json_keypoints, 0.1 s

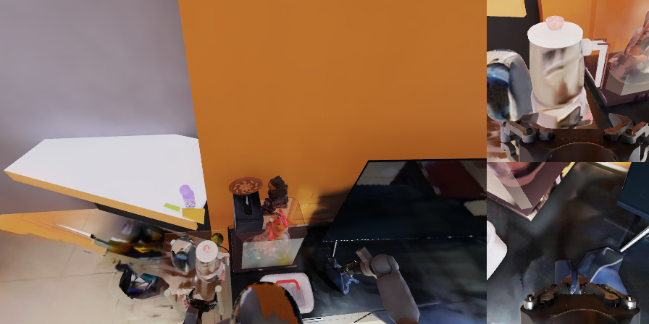R 431 -492 125, 25 33 -91, 62 -78 -12, 9. L 304 207 167, 81 -12 -57, -15 -99 0, 103. Camera -49 52 1441, 69 -1 -72, 2 -100 3
{"right": {"points": [401.1, -531.7, 234.1, 421.8, -480.5, 126.6, 439.6, -503.0, 123.2]}, "left": {"points": [207.0, 221.4, 235.6, 294.8, 145.8, 166.5, 313.7, 267.6, 167.1]}}

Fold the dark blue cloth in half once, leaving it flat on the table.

{"right": {"points": [424.4, -562.4, 231.8, 446.4, -511.7, 124.9, 458.5, -527.4, 121.8]}}
